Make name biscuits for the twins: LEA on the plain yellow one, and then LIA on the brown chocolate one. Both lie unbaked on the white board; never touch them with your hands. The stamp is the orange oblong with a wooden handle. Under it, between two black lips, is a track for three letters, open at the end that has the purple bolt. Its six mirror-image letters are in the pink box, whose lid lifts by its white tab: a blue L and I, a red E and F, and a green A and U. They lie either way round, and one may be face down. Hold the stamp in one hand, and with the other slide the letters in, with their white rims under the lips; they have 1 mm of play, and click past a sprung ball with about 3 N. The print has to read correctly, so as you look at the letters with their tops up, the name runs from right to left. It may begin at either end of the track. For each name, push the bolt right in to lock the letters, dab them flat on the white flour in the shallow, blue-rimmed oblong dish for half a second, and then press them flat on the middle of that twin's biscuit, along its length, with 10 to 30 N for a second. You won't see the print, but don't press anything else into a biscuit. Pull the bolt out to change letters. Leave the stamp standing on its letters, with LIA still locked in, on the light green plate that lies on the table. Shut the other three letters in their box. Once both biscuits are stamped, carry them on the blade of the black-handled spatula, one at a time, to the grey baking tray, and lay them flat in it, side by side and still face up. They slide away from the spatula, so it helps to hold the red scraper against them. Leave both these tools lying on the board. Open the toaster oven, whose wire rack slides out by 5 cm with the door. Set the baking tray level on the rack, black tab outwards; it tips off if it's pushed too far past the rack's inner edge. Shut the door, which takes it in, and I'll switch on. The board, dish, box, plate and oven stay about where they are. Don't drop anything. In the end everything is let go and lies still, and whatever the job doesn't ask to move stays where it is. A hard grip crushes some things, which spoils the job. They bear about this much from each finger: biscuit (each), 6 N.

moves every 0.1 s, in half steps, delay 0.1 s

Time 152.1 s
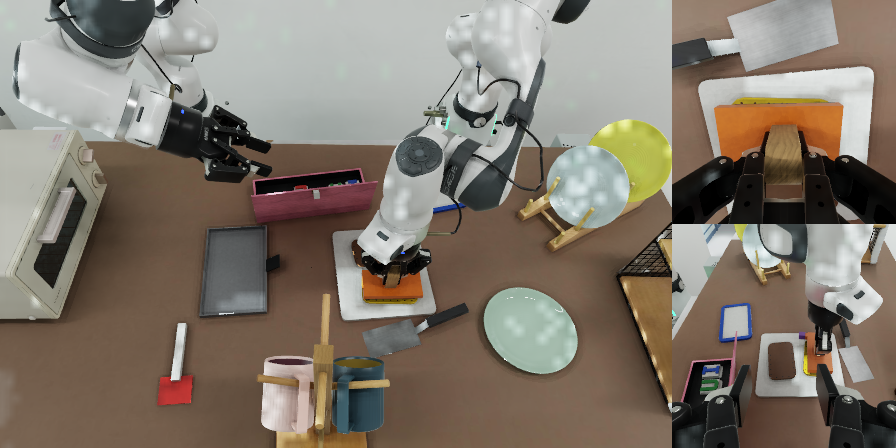C554 R476639382585552511512503401049e402583493 L533710367500600498400500498025e592601464

L508496506
L508498508
L508500508
L506502506
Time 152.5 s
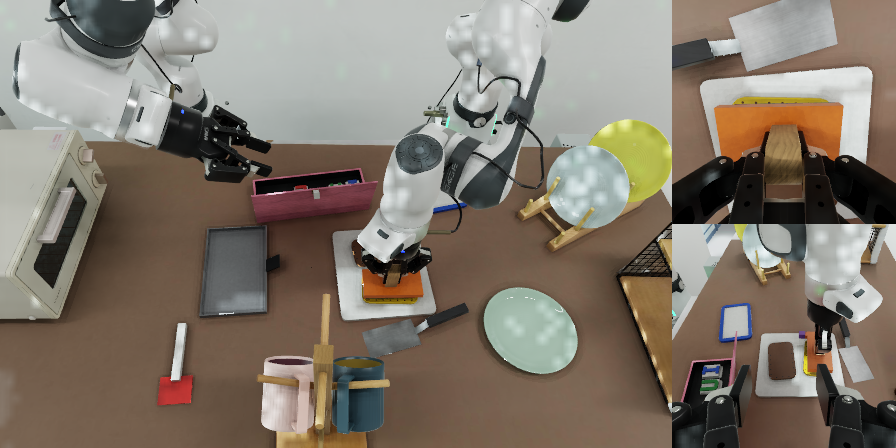C554 R476639382585552511512503401049e402583493 L534710368501600497400501498025e592601465

L504502504
hold
hold
hold
